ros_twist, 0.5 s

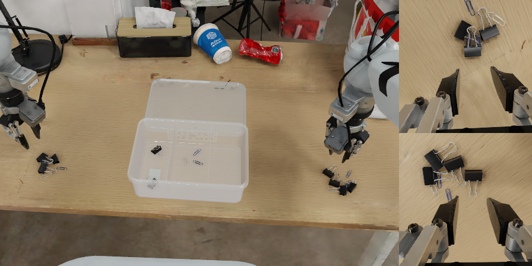R 648 -338 66, 6 -7 -100, 65 76 -1, 34. L 660 409 65, 0 0 -100, -90 44 0, 34. Camera 8 -15 865, 66 1 -75, 4 -100 1

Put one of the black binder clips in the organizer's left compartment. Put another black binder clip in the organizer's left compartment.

right_twist: {linear: {x: -0.011, y: 0.011, z: -0.034}, angular: {x: 0.01, y: -0.01, z: 0.03}}
right_gripper: {position: 0.035}
left_twist: {linear: {x: -0.005, y: -0.014, z: -0.033}, angular: {x: 0.00, y: 0.00, z: -0.01}}
left_gripper: {position: 0.034}
